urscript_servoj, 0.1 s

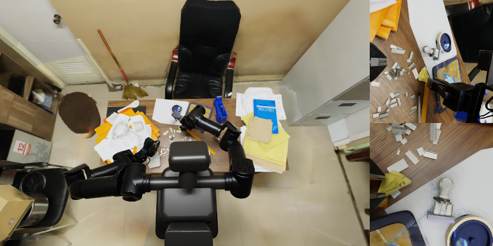R joints -48 -8 67 -71 -62 74 -18, 419 14 55, 14 15 -98, 76 -65 1, 19. L joints 21 77 -37 -131 49 5 21, 285 194 142, 64 -45 -62, -58 -82 0, 0. Camera -36 10 1388, 35 0 -94, -2 -100 0
servoj([-0.8301, -0.1460, 1.1707, -1.2401, -1.0796, 1.2943, -0.3180]) # right
rq_move(210) # right
servoj([0.3707, 1.3517, -0.6518, -2.2859, 0.8566, 0.0945, 0.3588]) # left
rq_move(255) # left

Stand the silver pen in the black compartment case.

servoj([-0.8717, -0.1348, 1.2247, -1.2107, -1.1610, 1.3278, -0.3394]) # right
rq_move(211) # right
